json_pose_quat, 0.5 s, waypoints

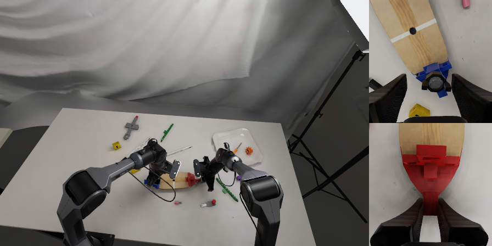R 328 -106 23, -6 36 -93, 99 17 0, 18. L 295 88 85, 1 1 -100, -97 25 -1, 62. Camera -70 -37 919, 64 3 -77, 9 -100 3
{"right": {"position": [0.328, -0.106, 0.023], "rotation": [0.142, -0.634, -0.750, -0.120], "gripper": 0.018}, "left": {"position": [0.295, 0.088, 0.085], "rotation": [0.008, -0.612, 0.791, 0.002], "gripper": 0.062}}

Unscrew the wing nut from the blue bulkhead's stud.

{"right": {"rotation": [0.141, -0.634, -0.751, -0.120], "gripper": 0.003}, "left": {"position": [0.293, 0.090, 0.086], "rotation": [0.010, -0.606, 0.796, 0.006]}}
